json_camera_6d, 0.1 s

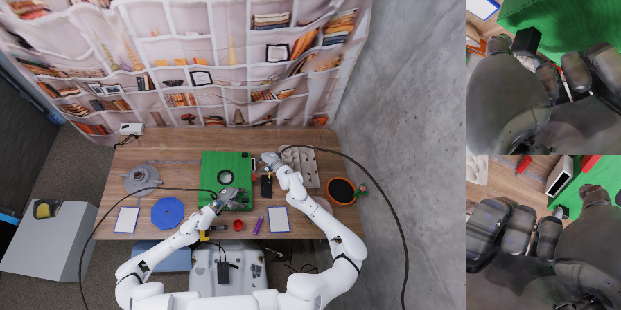R 147 61 1245, -17 44 88, -11 88 -46, 34, tips -51 -141 232, -48 -182 231, -19 -137 132, 1 -142 128, 18 -151 119. L 66 238 1240, 58 43 69, 3 -86 51, 41, tips -81 140 222, -82 192 223, -42 139 132, -21 145 131, -2 149 119. Camera 1304, 1 -49 -87
{"right": {"position": [0.147, 0.061, 1.245], "rotation": [0.979, 0.178, 0.096, -0.115, 0.881, -0.458], "gripper": 0.034, "thumb": [-0.051, -0.141, 0.232], "index": [-0.048, -0.182, 0.231], "middle": [-0.019, -0.137, 0.132], "ring": [0.001, -0.142, 0.128], "little": [0.018, -0.151, 0.119]}, "left": {"position": [0.066, 0.238, 1.240], "rotation": [-0.811, 0.280, 0.514, 0.028, -0.859, 0.512], "gripper": 0.041, "thumb": [-0.081, 0.140, 0.222], "index": [-0.082, 0.192, 0.223], "middle": [-0.042, 0.139, 0.132], "ring": [-0.021, 0.145, 0.131], "little": [-0.002, 0.149, 0.119]}}

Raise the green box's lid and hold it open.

{"right": {"position": [0.147, 0.061, 1.245], "rotation": [0.979, 0.177, 0.096, -0.115, 0.881, -0.459], "gripper": 0.036, "thumb": [-0.051, -0.142, 0.232], "index": [-0.048, -0.182, 0.231], "middle": [-0.019, -0.138, 0.131], "ring": [0.001, -0.142, 0.128], "little": [0.018, -0.151, 0.119]}, "left": {"position": [0.066, 0.243, 1.246], "rotation": [-0.810, 0.283, 0.513, 0.029, -0.856, 0.517], "gripper": 0.040, "thumb": [-0.081, 0.140, 0.222], "index": [-0.082, 0.192, 0.223], "middle": [-0.042, 0.139, 0.132], "ring": [-0.021, 0.145, 0.131], "little": [-0.002, 0.149, 0.119]}}
